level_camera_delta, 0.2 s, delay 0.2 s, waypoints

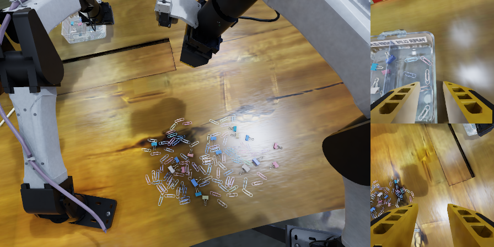R -21 357 322, -54 83 12, 15 -5 99, 44. L -338 530 631, -18 80 58, 98 11 15, 35. Camera 563, -6 92 38, 100 7 0

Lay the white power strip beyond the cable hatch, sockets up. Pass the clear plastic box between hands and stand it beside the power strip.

R500505499498500499501 L496421488508495501508
